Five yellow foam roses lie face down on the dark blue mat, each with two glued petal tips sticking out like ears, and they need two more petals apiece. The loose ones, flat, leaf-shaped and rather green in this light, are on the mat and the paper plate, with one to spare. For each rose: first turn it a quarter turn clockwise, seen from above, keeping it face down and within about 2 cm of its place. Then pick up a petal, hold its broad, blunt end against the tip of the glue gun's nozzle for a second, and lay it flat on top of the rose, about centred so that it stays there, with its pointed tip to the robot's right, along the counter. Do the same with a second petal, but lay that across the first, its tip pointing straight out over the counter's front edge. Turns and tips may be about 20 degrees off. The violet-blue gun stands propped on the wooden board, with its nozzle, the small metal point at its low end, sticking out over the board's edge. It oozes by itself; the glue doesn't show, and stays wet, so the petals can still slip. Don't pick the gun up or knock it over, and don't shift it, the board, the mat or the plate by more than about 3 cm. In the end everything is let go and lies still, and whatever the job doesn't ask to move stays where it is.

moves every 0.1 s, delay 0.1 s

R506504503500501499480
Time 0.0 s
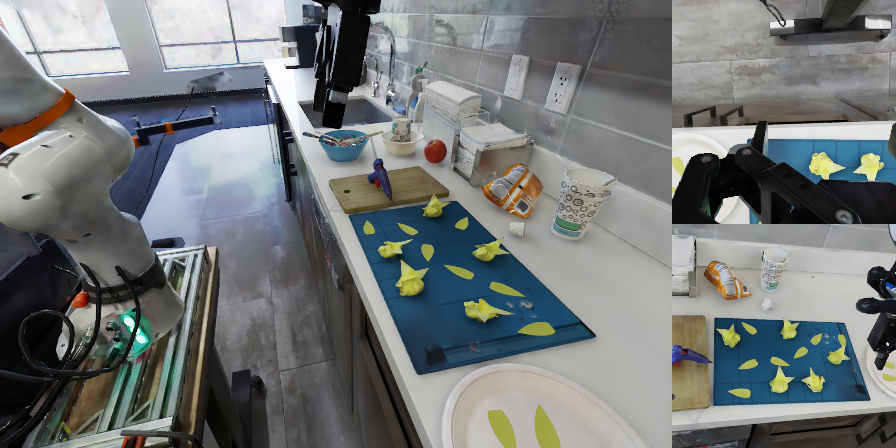C533 R491532346478597488484508598088e388467359

R513507506501502498480
R523513510501503498483
R531517515502504497493
R537520519502505497500
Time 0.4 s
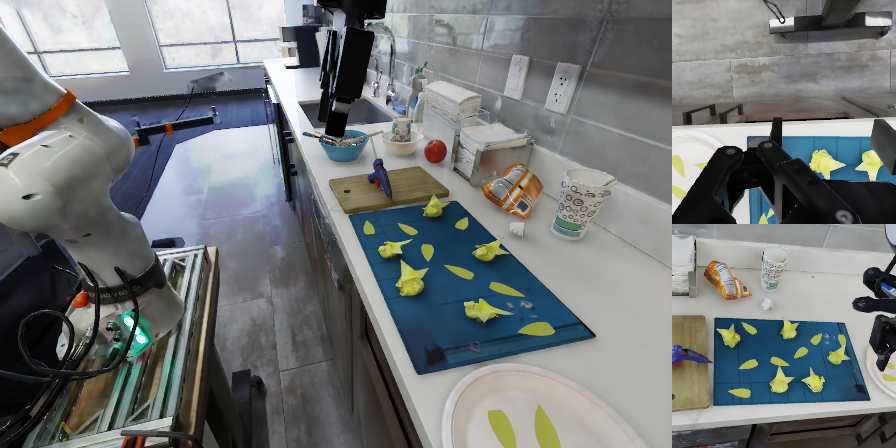C533 R494534347479597489485508598068e390467359

R540520520502505496500
R542519521502505496500
R543518520502505496500
R543517520502505496500
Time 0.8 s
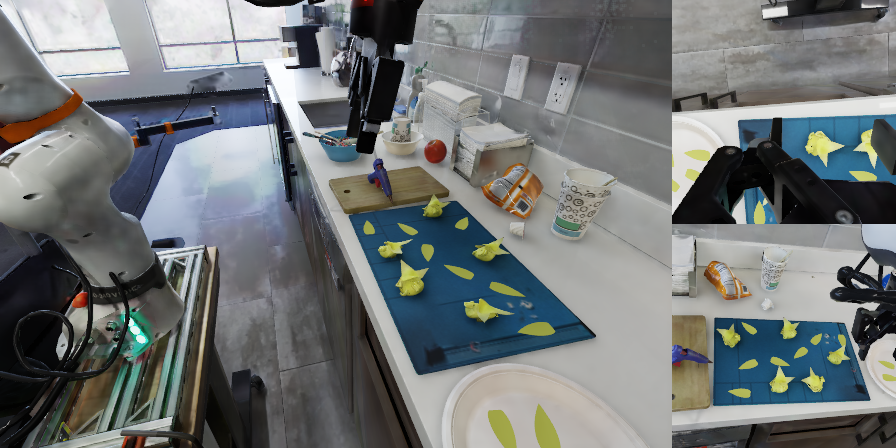C533 R503541352481598491488507599068e397467360

R543516520502505496500
R543516520502505497500
R543517520502505497500
R543517520502505496500
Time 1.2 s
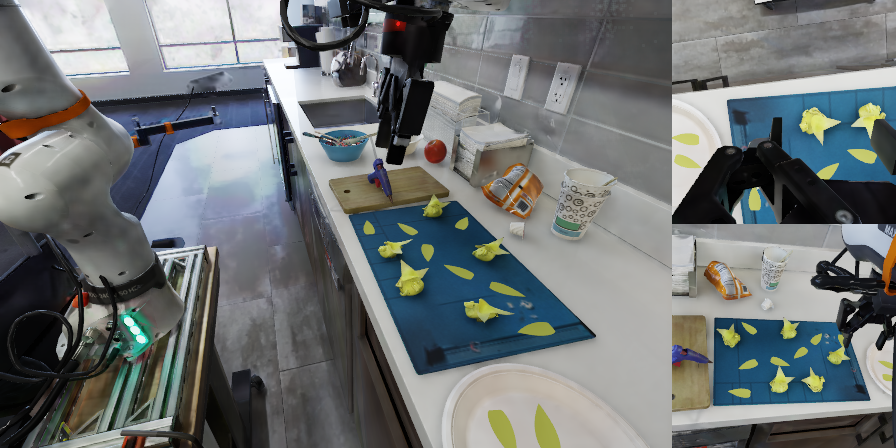C533 R514547356483598492492506599068e406467361

R544518520502505496500
R543517521502505496500
R543517521502505496500
R543517521502505496500
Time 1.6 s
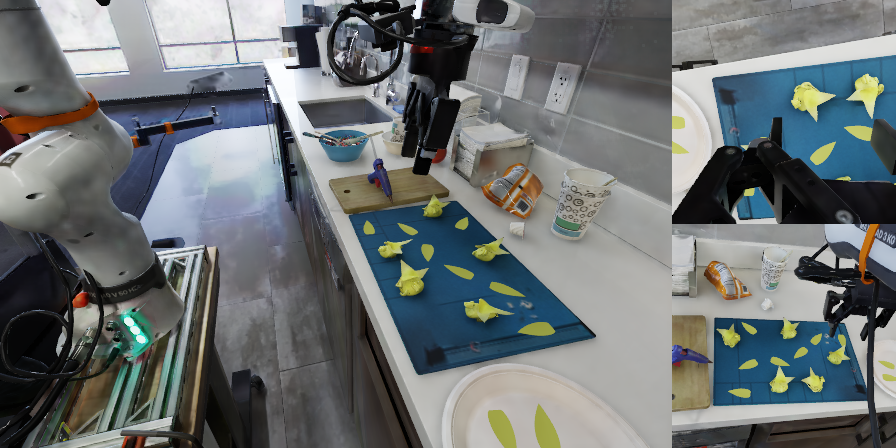C533 R524553361486599494496505600068e415469363

R543517520502505496500
R544517520502505496500
R544518520502505496500
R544518520502505496500
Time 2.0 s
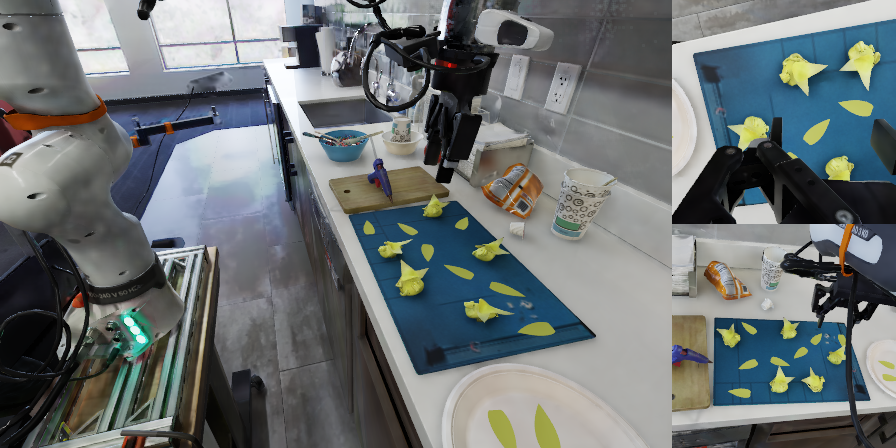C533 R534559366488599495499505600068e424471364

R544518520502505496500
R544518520502505496500
R544517521502505496500
R544517521502506496500
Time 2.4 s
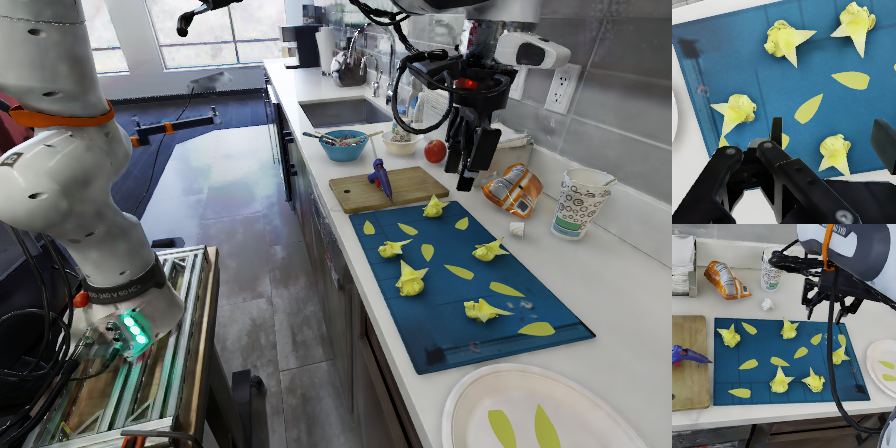C533 R545565371491600497503504600068e433475366

R544517521502506496500
R544518520502505496500
R543518520502505496500
R534513516502504497500
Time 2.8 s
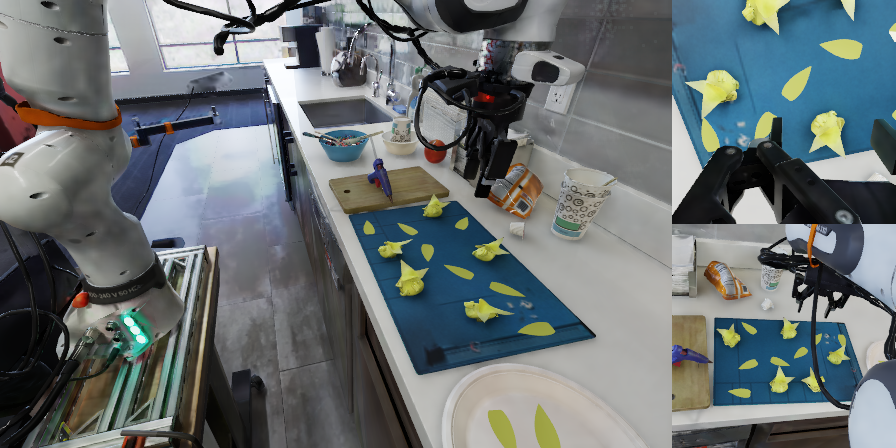C533 R555571375493600498507503600068e441480368

R531511514502504497500
R529509513502504497500
R527508513502504496500
R524508512502504496500
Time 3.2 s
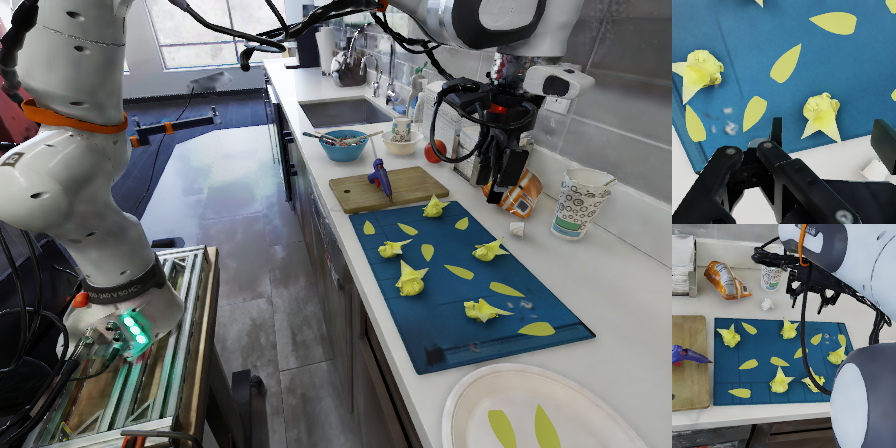C533 R562575378495600498510502599068e447485369

R521508511501503497500
R518507510501503497500
R516506509502503497500
R514504508502503497500
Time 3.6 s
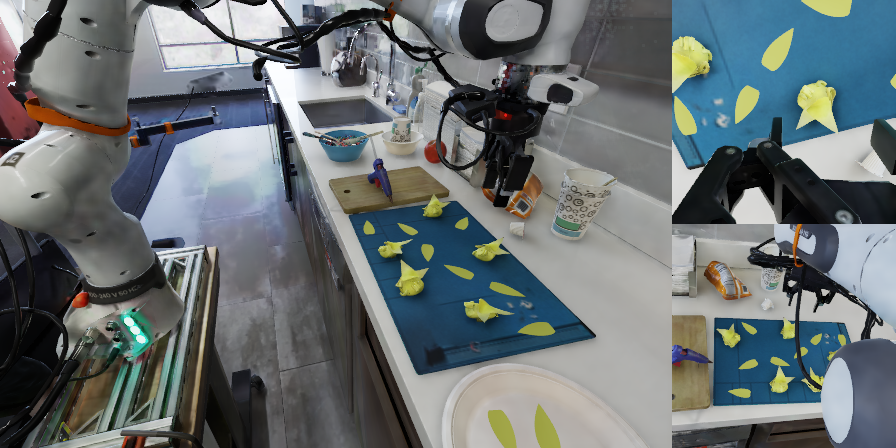C533 R566578380496600498512502599068e451488370

R511504507502503497500
R509505506502503497500
R508506506502503497500
R506505505502503497500
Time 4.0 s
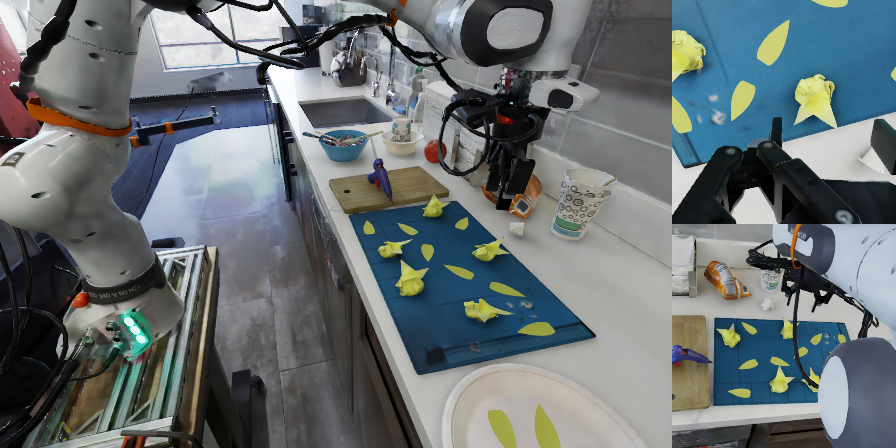C533 R567580381498600499513502599068e452489370

R505503505502503497500
R503501505502502498500
R502500505
R502500504
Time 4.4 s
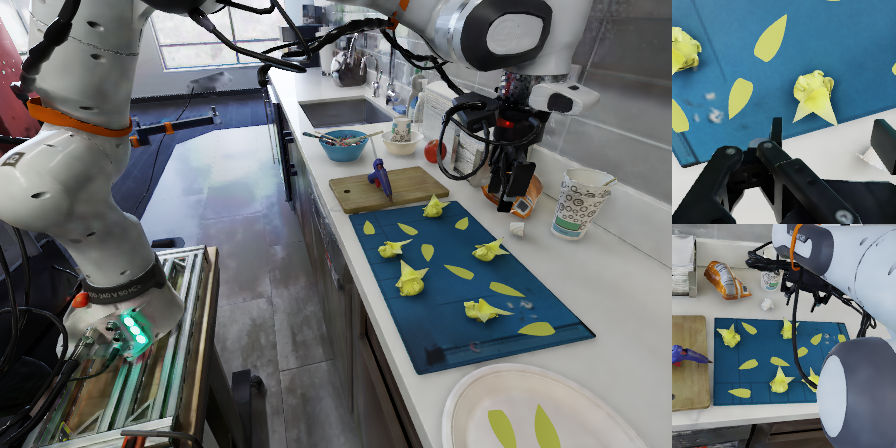C533 R568581381499600499514501599068e452489371

R502500504
R501500503
R500500502
hold
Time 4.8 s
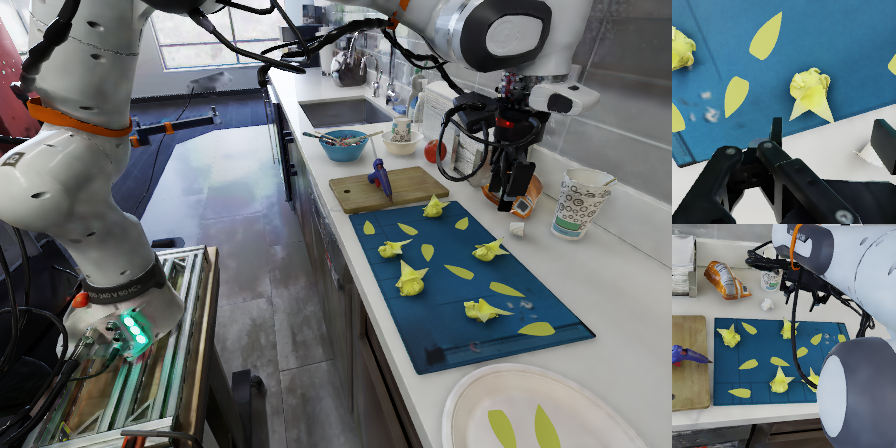C533 R569581382500600500515500599068e452489371

hold
R499499501
R499498500
R499498500
R499498500
R499498500
R499498500
R499499500
R499499499
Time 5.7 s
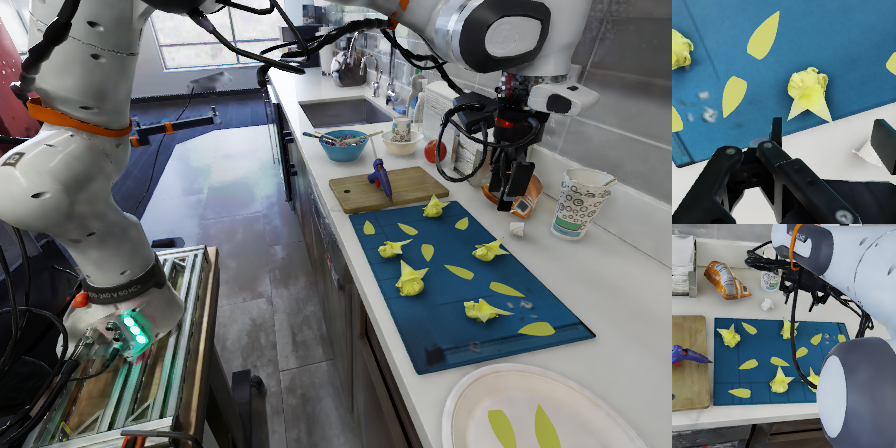C533 R569581382500600501516499599068e452489371

hold
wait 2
R499507499
R499514499
R500524500
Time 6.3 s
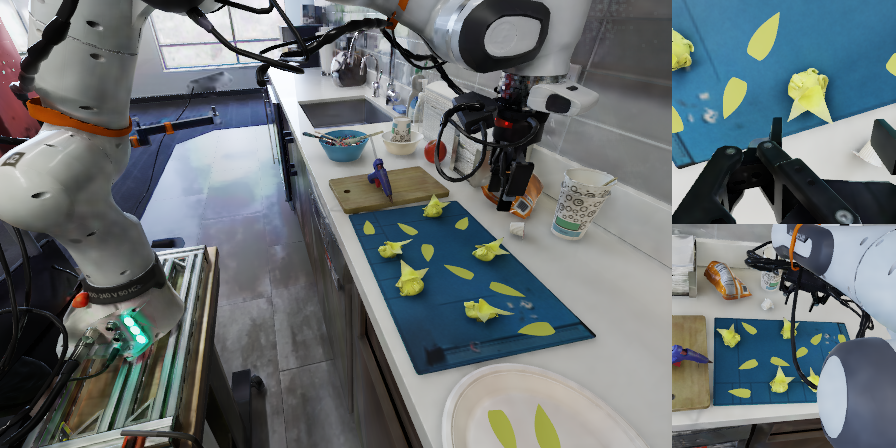C533 R569582382500600501516499599068e452489371

R502532500
R504539500
R506545501
R507547501
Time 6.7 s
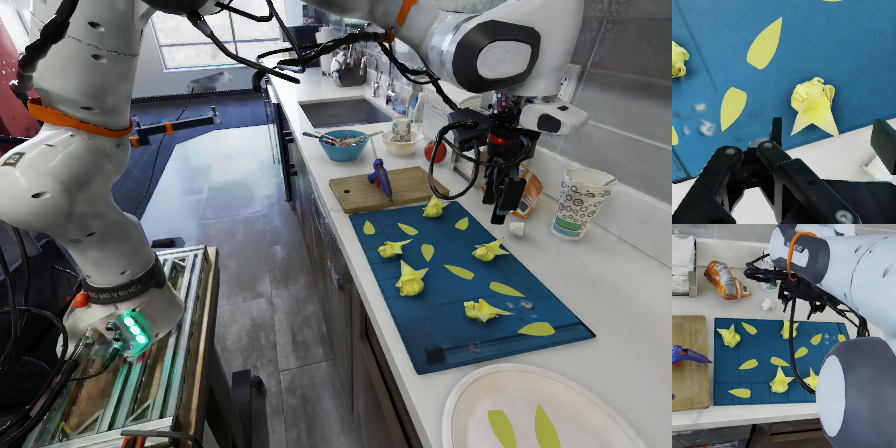C533 R567589382500600500516500599068e453490371

R508545501
R508533502
R508528502
R508523502
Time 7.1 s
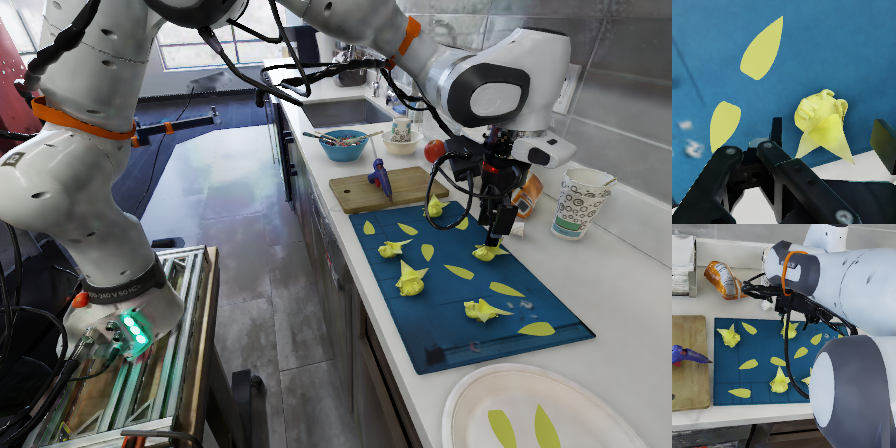C533 R568601381499600500516500599068e456493371

R507521502
R507520502
R507519502
R507517502
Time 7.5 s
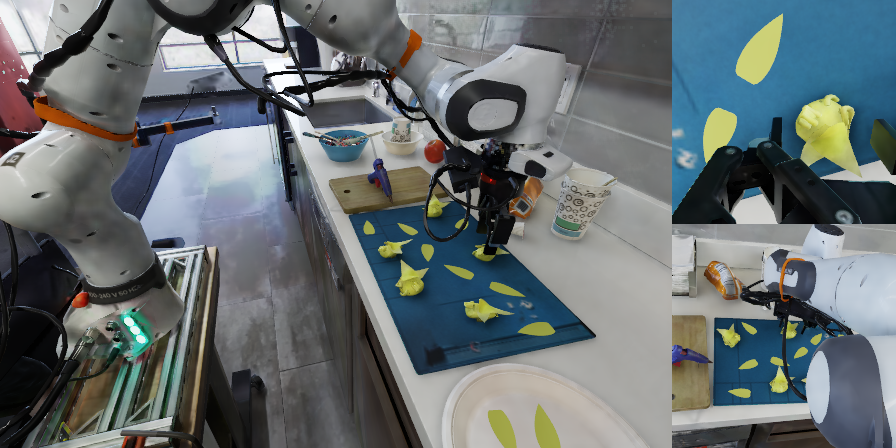C533 R568606381499600500516500599068e457495372

R507516502
R507515502
R507515502
R507514502
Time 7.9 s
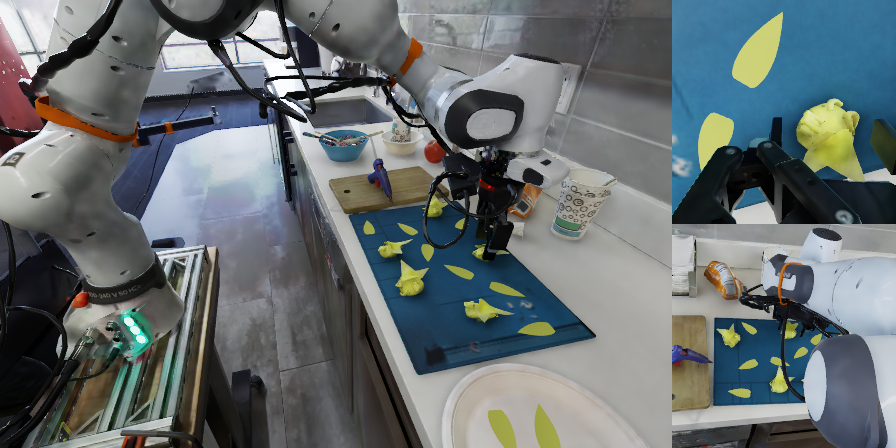C533 R568609381500600500516500599068e458496372

R506511502
R506509502
R506507502
R506506502
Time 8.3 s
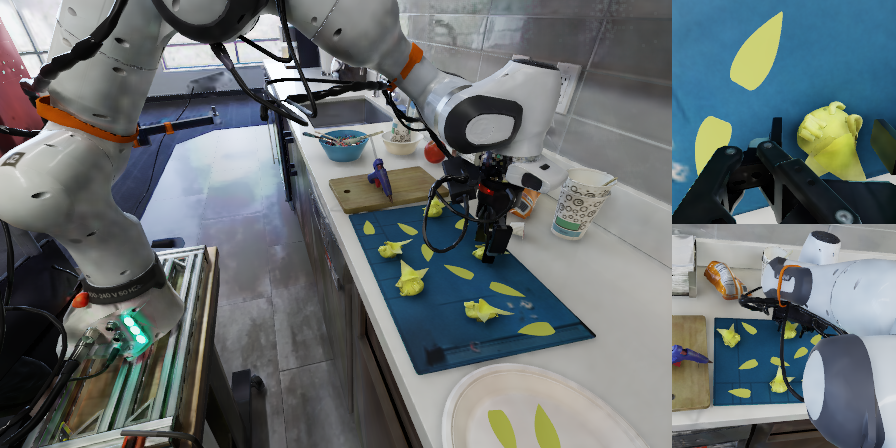C533 R568611381500600500516500599068e459497372

R506506502
R506506502
R506505502
R505504501
R505502500
R505500500
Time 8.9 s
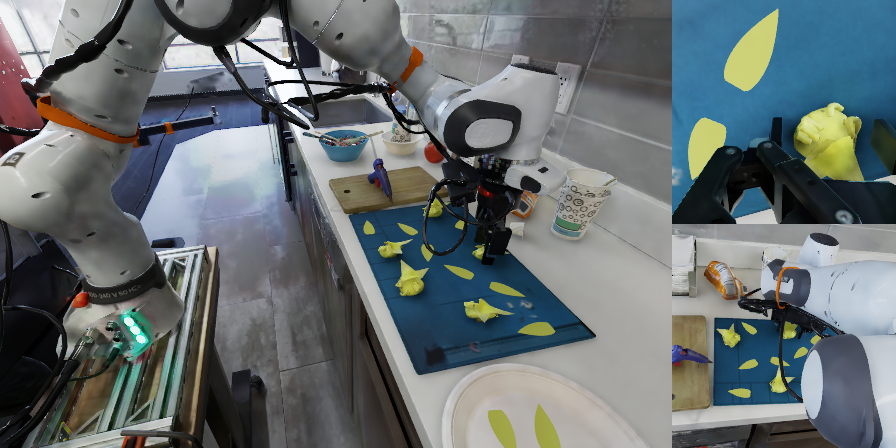C533 R569612382500600500516500599068e460498372

R504499500
R502499500
hold
hold
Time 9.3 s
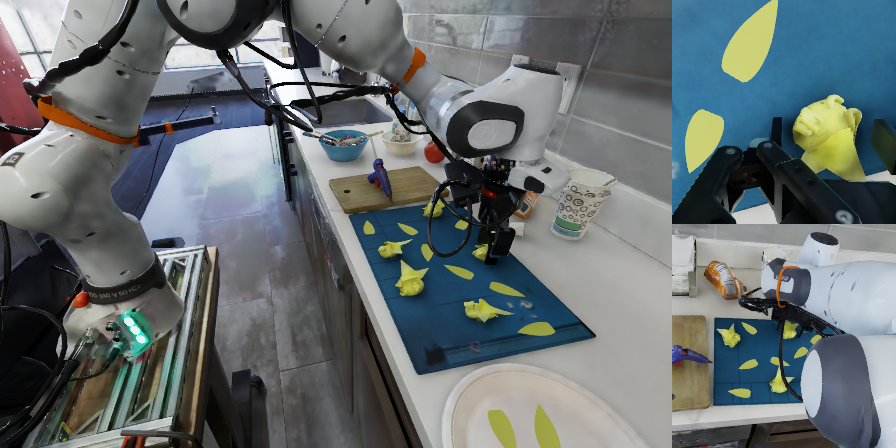C533 R570612382501600501516499599068e460499372

R498500500
R497499500
R498499500
R498499499
R498499499
R498499499
R498499500
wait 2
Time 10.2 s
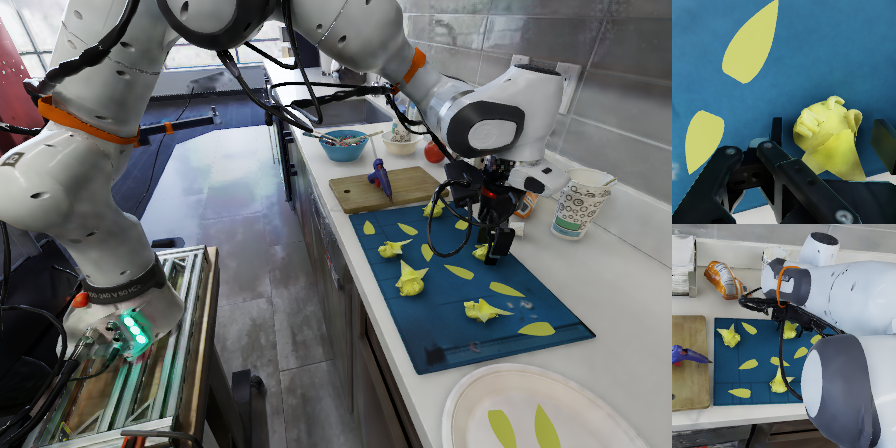C533 R570612382500600501516499599068e460499372

hold
R499499500499500500460
R499499500499500500460
R499499500499500500460
R499499500499500500460
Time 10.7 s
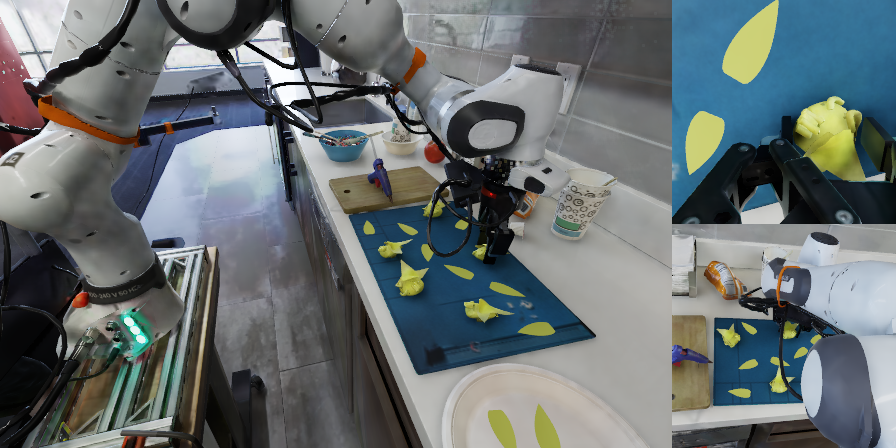C533 R570612382500600501516499599051e460499372

R499499500499500500460
R499499500499500500461
R499500500499500500461
R499500499499500500461
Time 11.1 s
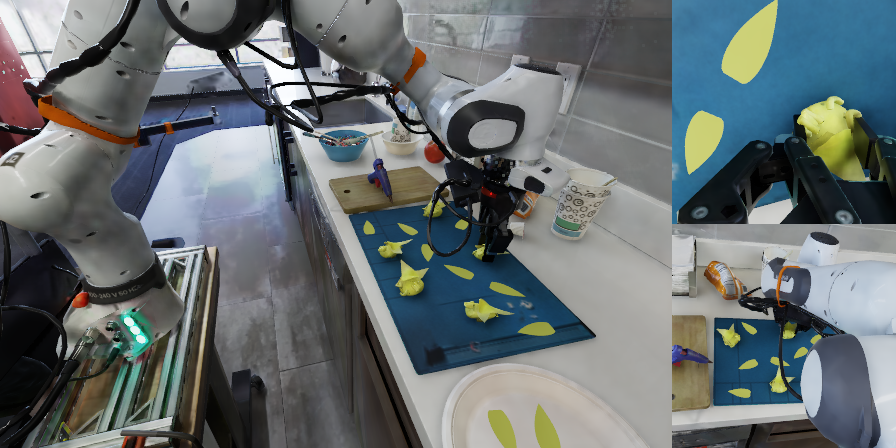C533 R570612382500600501515499599039e460499372

hold
R499500498
R500500498
R500500498
R500500498
R500500498
R500498498
R500496498
R500496498500513500490
R500497499500526500490
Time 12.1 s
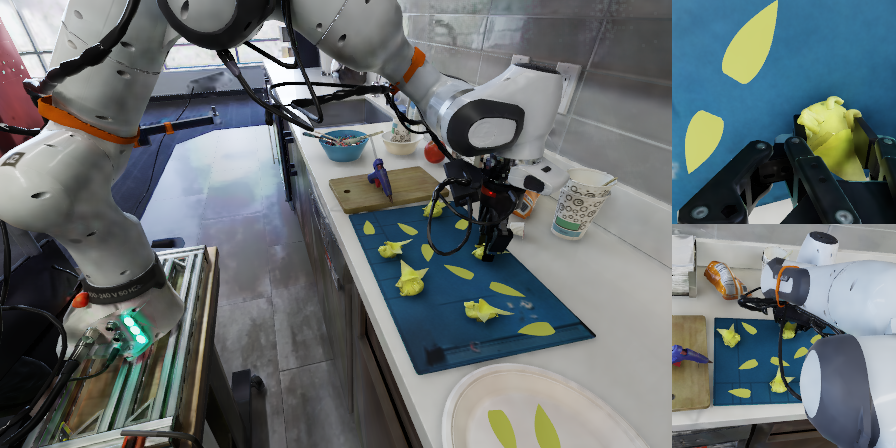C533 R570612382500600500516500599039e460499372

R500498500500546500490
R500499503501561499490
R500500505502570499490
R499501506503574499490
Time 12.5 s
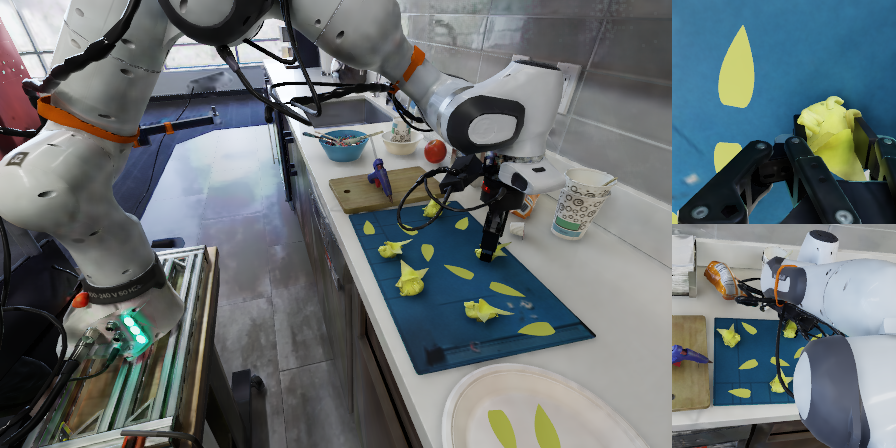C533 R570611381500600498558502581039e460498375

R498503505503574499490
R499504505503573500490
R499505504503562500490
R500506505502551500490
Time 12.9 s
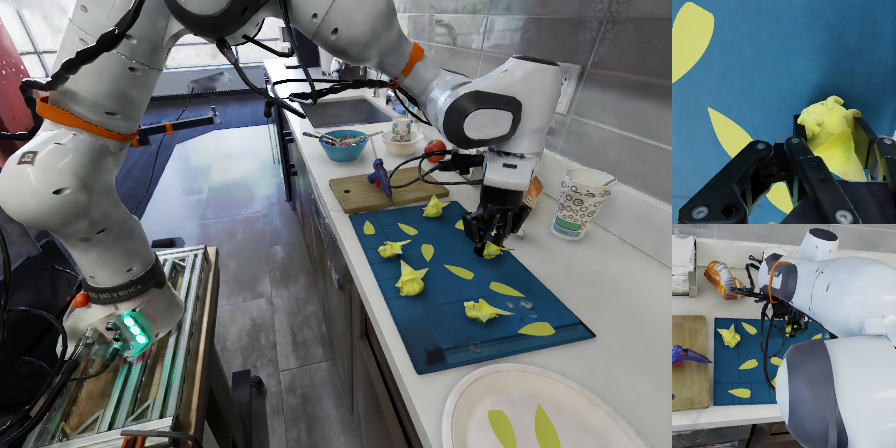C533 R569609381500600498598500521039e459498379

R502509506502532500490
R503511508502518500490
R503511508503509500490
R504509506503505500490
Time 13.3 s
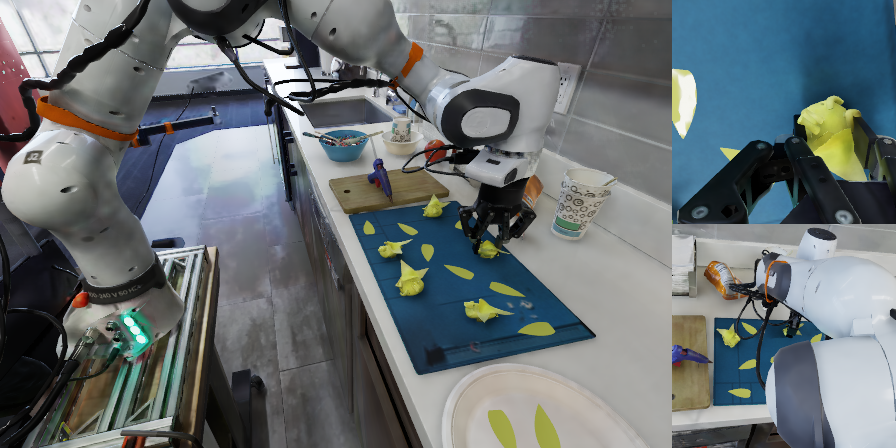C533 R569610382500600497599500488038e458498381

R505508505503503499490
R505506505503502499490
R505506506503502499490
R505506506503502499490
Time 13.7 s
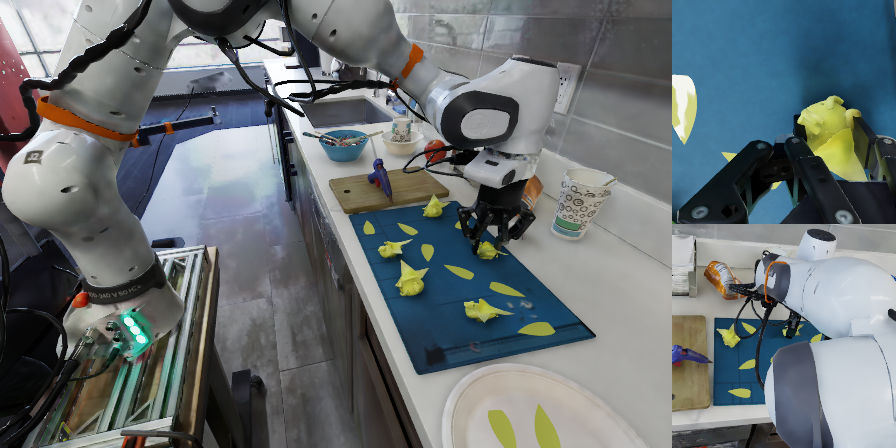C533 R569610382499600498599500486038e458499381

R505506504
R505505502
R505503501
R504501501
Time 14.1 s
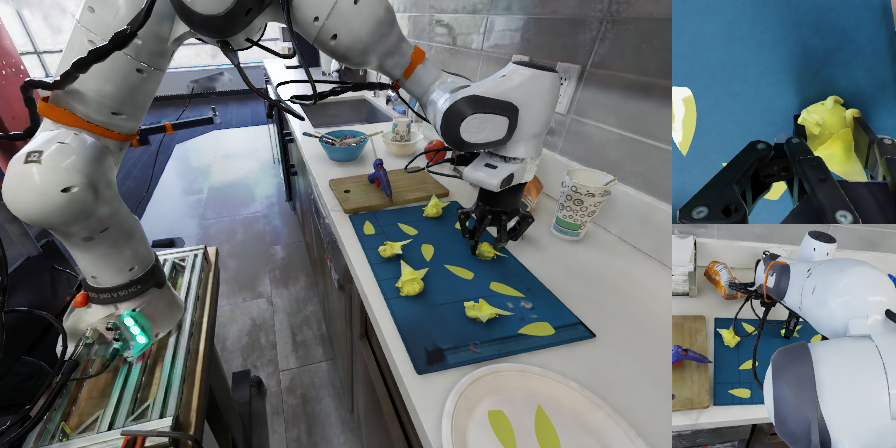C533 R569612383499600500599501484038e459499381

R503500500
hold
hold
hold
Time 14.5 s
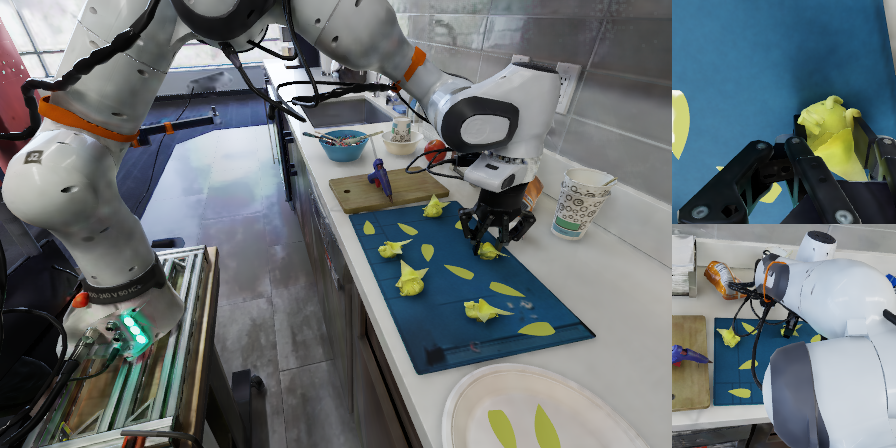C533 R570612383500600500599500484038e459500382

hold
R499500500500499500522
R499500500500499500522
R499500500500499500522
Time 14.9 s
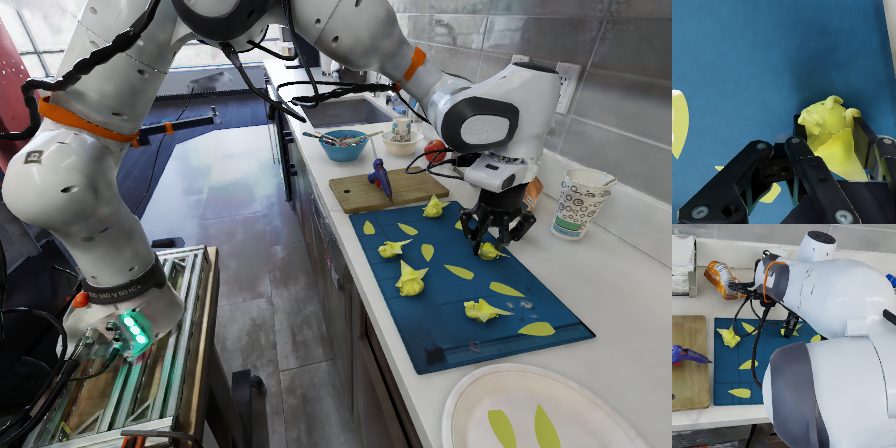C533 R570612383500600500599500484042e459500382

R499500500500500501515
R499500500500500501506
hold
hold
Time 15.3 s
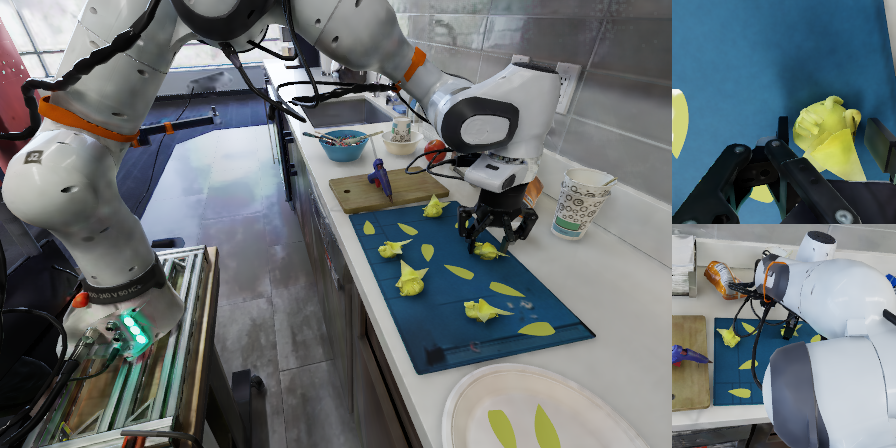C533 R570612383500600500599500485060e459500382

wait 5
R499492500
R499485499
R500474498500499500500
R498466498500498500500
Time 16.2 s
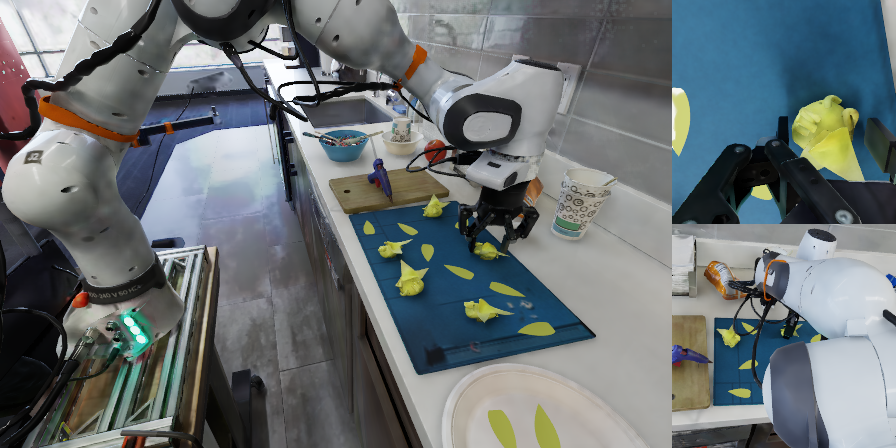C533 R570610383500600500599500485060e459500382

R496465494500490500500
R495468490500482500500
R494476484499476500500
R493483478499474500500
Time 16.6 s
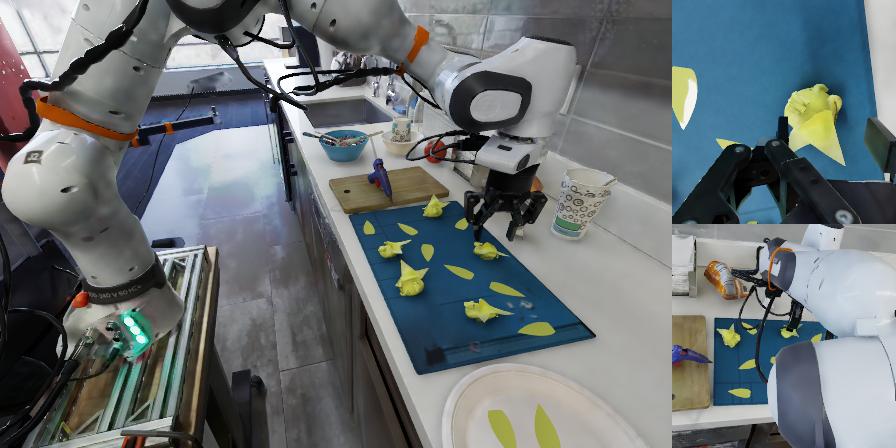C533 R572602383500600501600500495060e458498380

R493488475498473500500
R492491476499472500500
R492493477499471500500
R491494478499471500500
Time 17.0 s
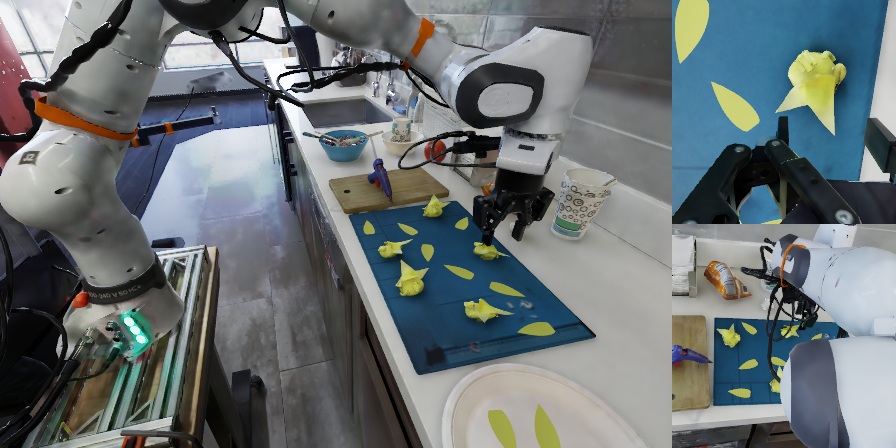C533 R572600375500600501598499522060e458496377

R490496478499471500500
R490497478499471500500
R490498478499471500500
R490499478499471500500
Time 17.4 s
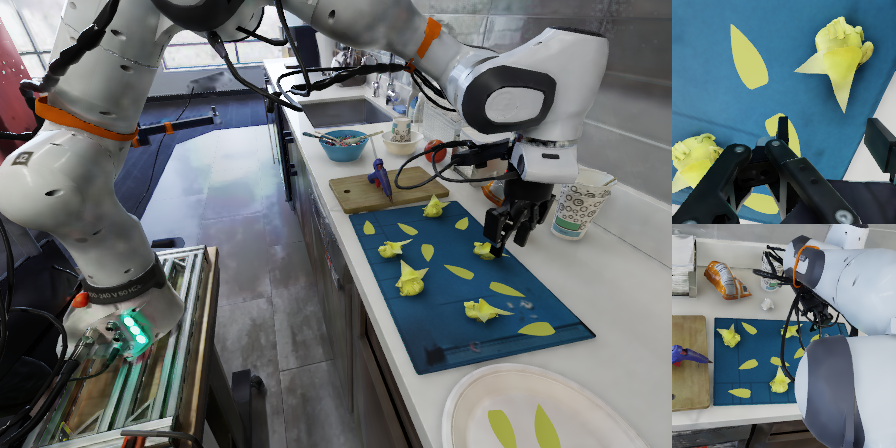C533 R572600369500600501588500548060e458496373

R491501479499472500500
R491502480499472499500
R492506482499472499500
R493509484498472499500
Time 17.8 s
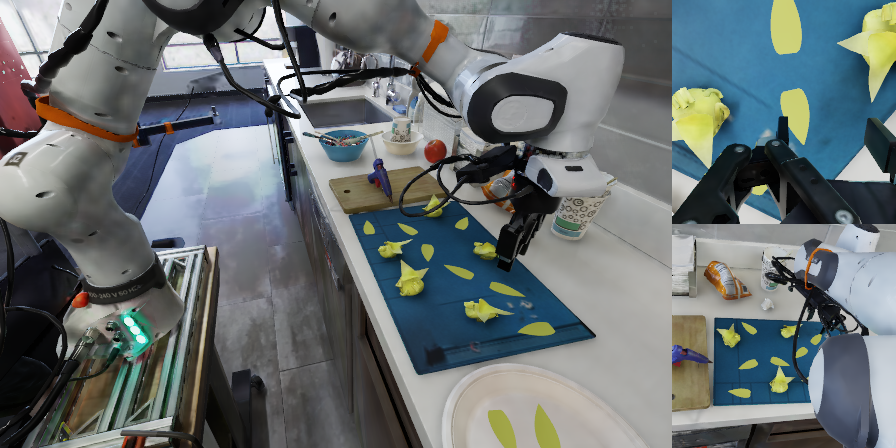C533 R571601362499600502571500570060e459496370

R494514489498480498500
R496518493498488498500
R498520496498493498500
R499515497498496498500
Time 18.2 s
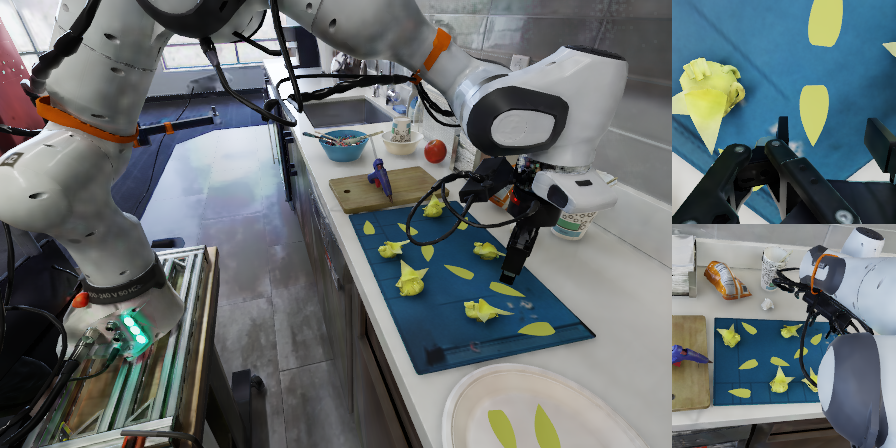C533 R570605359498600502557500582060e459497368

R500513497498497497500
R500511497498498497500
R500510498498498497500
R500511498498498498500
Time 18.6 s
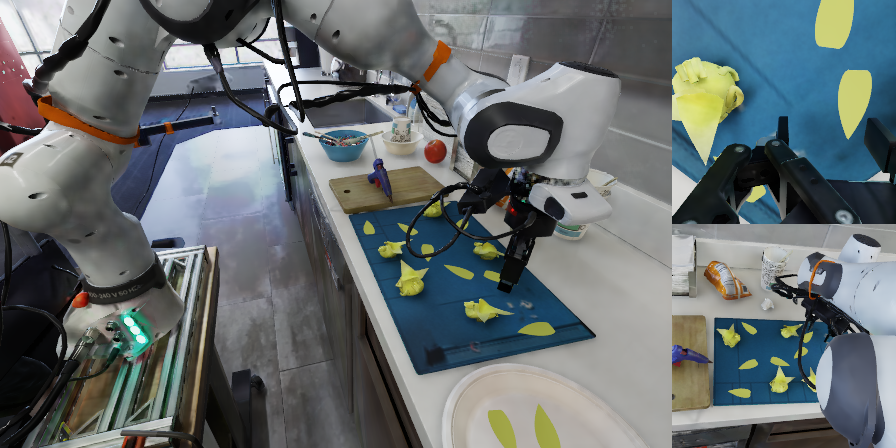C533 R570609359498600502556500583060e460498368

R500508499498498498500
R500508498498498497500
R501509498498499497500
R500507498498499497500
